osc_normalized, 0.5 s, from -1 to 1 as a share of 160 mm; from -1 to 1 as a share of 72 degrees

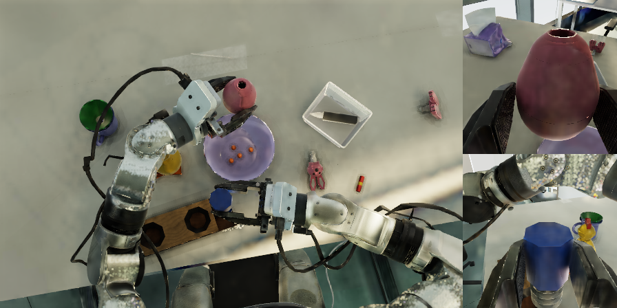R 221 21 153, 28 96 -1, 96 -28 -1, 33. L 379 -37 167, 42 -88 -23, -90 -43 1, 54. Camera 146 16 822, 21 -3 -98, -16 -99 0

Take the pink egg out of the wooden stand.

[0.004, -0.004, -0.058, 0.000, 0.000, 0.000, 1.00, 0.000, 0.000, -0.002, 0.000, 0.000, 0.000, 0.68]
